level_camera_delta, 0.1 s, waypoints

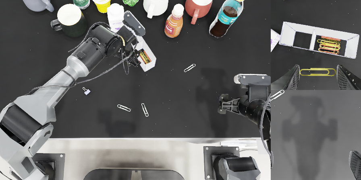R 303 742 153, 1 91 41, 100 -1 0, 98. L -21 768 321, 26 92 28, 66 5 -75, 48. Camera 893, 0 97 24, 100 0 0

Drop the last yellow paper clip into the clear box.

R500500501500499500501 L530507503501510503496
